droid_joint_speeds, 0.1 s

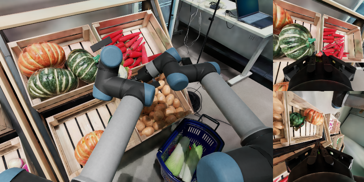R joints -163 -73 75 -96 -37 146, 503 249 866, -19 78 -60, -72 30 62, 1. L joints -195 -98 98 -136 -62 -43, 606 342 957, 74 27 -61, 52 -81 27, 16. Camera -70 142 1459, 69 6 -73, 8 -100 0

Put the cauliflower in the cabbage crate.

[0.04, 0.01, 0.01, 0.08, -0.05, -0.13, 1.00, -0.02, -0.12, 0.17, -0.04, 0.10, -0.14, 0.81]
